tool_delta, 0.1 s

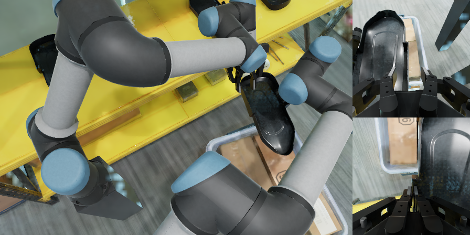R 394 880 442, 0 100 0, -95 0 -31, 3. L 244 837 465, 15 77 -62, -97 0 -24, 42. Camera 1004, 0 92 38, 100 0 0

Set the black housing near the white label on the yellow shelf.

R500500500500500500497 L505499503500500500499
